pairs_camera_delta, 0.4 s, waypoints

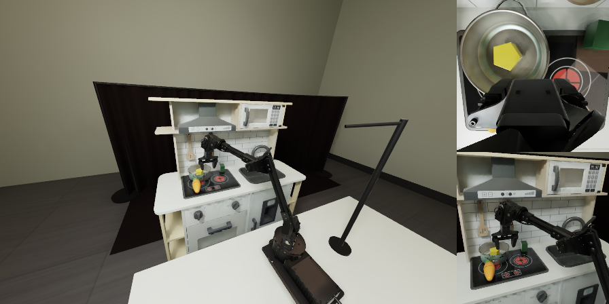R -103 74 686, -11 85 51, 93 -10 36, 50. Camera 405, 4 -93 -37

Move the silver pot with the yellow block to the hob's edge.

position x=-3 y=+26 z=+23 rotation rx=-0.2 ry=+0.0 rz=+0.6 grip=+1
